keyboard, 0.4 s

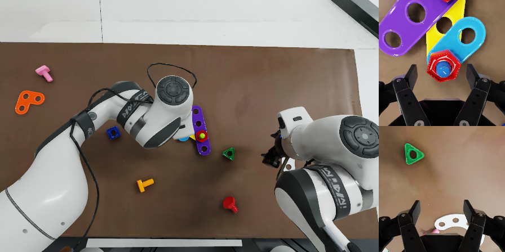R 287 629 29, 0 100 0, 51 0 86, 74. L -26 714 134, 0 100 0, -51 0 -86, 74. Camera 760, 2 99 15, 100 -2 0

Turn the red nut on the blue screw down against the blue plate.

L> r1 q45 x1
